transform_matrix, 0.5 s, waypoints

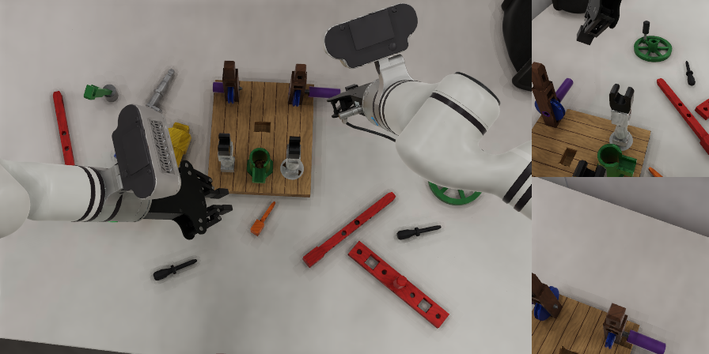R 482 -64 127, 43 19 -88, 44 -90 2, 0. L 325 91 114, 22 -61 -76, -94 -34 0, 15. Camera 105 10 1018, 27 3 -96, 10 -99 0
right matrix: 0.788 0.441 0.429 0.482 0.397 -0.897 0.192 -0.064 0.470 0.019 -0.883 0.127; gripper: 0.000
left matrix: 0.261 -0.941 0.216 0.325 -0.718 -0.339 -0.609 0.091 0.646 0.004 -0.764 0.114; gripper: 0.015

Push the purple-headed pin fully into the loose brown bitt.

right matrix: 0.644 0.539 0.543 0.511 0.415 -0.843 0.344 -0.078 0.643 0.004 -0.766 0.039
left matrix: 0.261 -0.941 0.216 0.325 -0.717 -0.339 -0.609 0.091 0.646 0.004 -0.763 0.114
